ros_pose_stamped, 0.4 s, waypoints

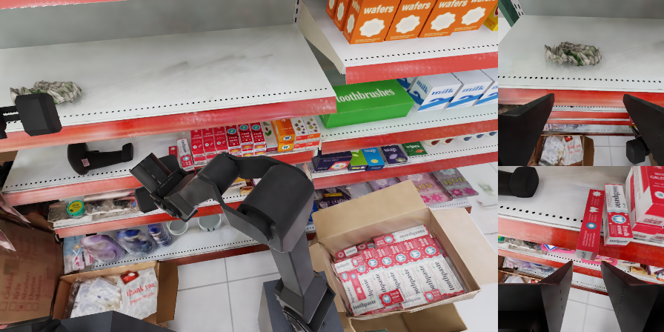R 349 20 15, 69 15 -71, 21 -98 0, 35. L 354 231 289, 78 0 -63, 0 -100 1, 86. Camera -57 -113 619, 58 -9 -81, -17 -99 -1
right_pose: {position: {x: 0.3491, y: 0.0200, z: 0.0149}, orientation: {x: -0.919, y: -0.098, z: -0.379, w: 0.039}}
right_gripper: {position: 0.0346}
left_pose: {position: {x: 0.3536, y: 0.2313, z: 0.2894}, orientation: {x: 0.902, y: 0.004, z: 0.432, w: 0.003}}
left_gripper: {position: 0.0859}

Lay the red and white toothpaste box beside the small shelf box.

right_pose: {position: {x: 0.3355, y: 0.0176, z: 0.0152}, orientation: {x: -0.915, y: -0.131, z: -0.380, w: 0.047}}
right_gripper: {position: 0.0355}
left_pose: {position: {x: 0.3536, y: 0.2313, z: 0.2892}, orientation: {x: 0.901, y: 0.003, z: 0.433, w: 0.003}}
left_gripper: {position: 0.0860}
